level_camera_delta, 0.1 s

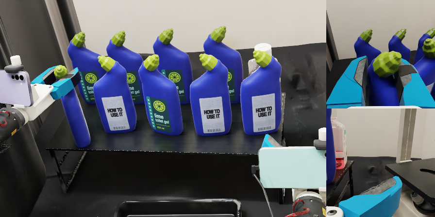R 201 647 757, 25 0 97, 97 3 -25, 141. L -322 536 981, 43 4 90, 90 -1 -43, 47. Camera 883, -9 57 82, 99 16 0

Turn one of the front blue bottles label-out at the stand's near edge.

R500500500 L482475496496481500455
